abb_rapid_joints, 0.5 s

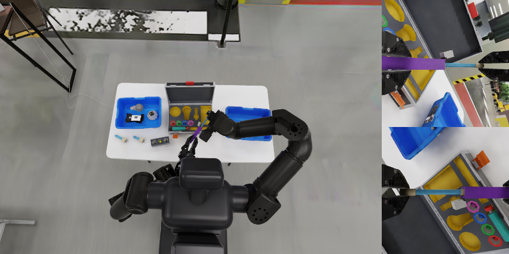R joints -129 -33 133 -133 -1 38 43, 465 -76 269, 52 8 -85, 39 86 32, 12. L joints 17 35 -45 -133 -4 26 30, 343 21 157, 91 -31 -27, -39 -86 -32, 21. Camera 26 19 1330, 31 2 -95, 5 -100 0
T_ROB_R: MoveAbsJ [-129.2,-33.2,133.1,-133.3,-1.2,38.5,43.1], vmax, fine, tool0;
T_ROB_R: g_MoveTo 11.7;
T_ROB_L: MoveAbsJ [16.7,34.7,-45.4,-132.8,-3.6,26.2,30.0], vmax, fine, tool0;
T_ROB_L: g_MoveTo 20.6;

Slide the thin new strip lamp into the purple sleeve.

T_ROB_R: MoveAbsJ [-127.5,-31.7,132.6,-134.6,-1.5,41.6,42.5], vmax, fine, tool0;
T_ROB_R: g_MoveTo 0.0;
T_ROB_L: g_MoveTo 7.7;
